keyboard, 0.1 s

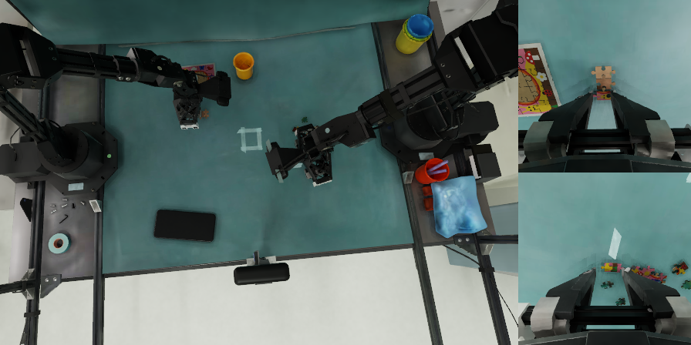R 131 835 211, 0 100 0, -30 0 95, 34. L -196 846 367, 0 100 0, 6 0 -100, 23. Camera 861, -1 98 21, 100 1 0

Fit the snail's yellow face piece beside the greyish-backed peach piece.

R> d1 f1 w1 x1 L> x2
